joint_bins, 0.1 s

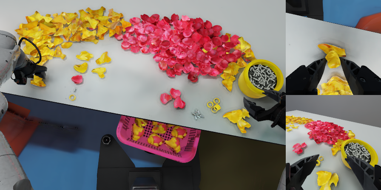R joints -111 -69 137 -113 -1 37 69, 359 -397 148, 75 33 -57, 38 -92 -4, 79. L joints 4 -50 52 -32 74 -54 27, 490 484 16, 3 2 -100, -1 100 2, 35. Camera 129 1 853, 32 1 -95, 1 -100 -1

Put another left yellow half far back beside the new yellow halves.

128 128 128 128 128 128 128 255 128 128 128 128 128 128 128 0
